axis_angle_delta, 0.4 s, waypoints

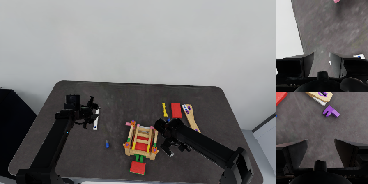R 279 -187 119, 26 -44 -86, -79 -61 8, 55. L 392 269 193, 59 -38 -71, -68 24 -69, 33. Camera -55 41 886, 66 1 -75, 4 -100 2

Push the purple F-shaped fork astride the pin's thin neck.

right position: 0.5 -3.4 -1.8; rotation: -0.23 -0.14 -0.96 15.3; gripper: 4.4
left position: 0.1 1.2 0.5; rotation: 0.89 0.01 0.45 3.1; gripper: 3.4
